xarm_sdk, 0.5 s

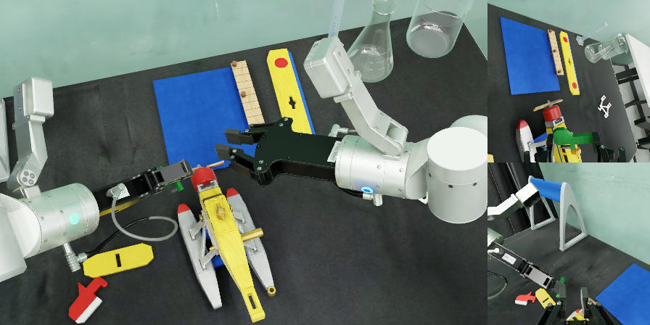R 479 -13 234, 54 78 -30, 79 -60 -13, 20. L 488 69 171, 44 -70 -56, -18 -68 71, 50. Camera 98 64 821, 51 -12 -85, -23 -97 0
right.set_servo_cartesian([478.6, -12.8, 234.2, -156.7, -71.2, 30.8])
right.set_gripper_position(237)
left.set_servo_cartesian([488.2, 68.9, 171.0, 128.4, -25.1, 13.5])
left.set_gripper_position(606)

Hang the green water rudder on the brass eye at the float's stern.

right.set_servo_cartesian([478.6, -12.8, 234.3, -156.6, -71.2, 30.6])
right.set_gripper_position(243)
left.set_servo_cartesian([487.0, 42.8, 198.5, 109.9, -18.3, 31.2])
left.set_gripper_position(96)
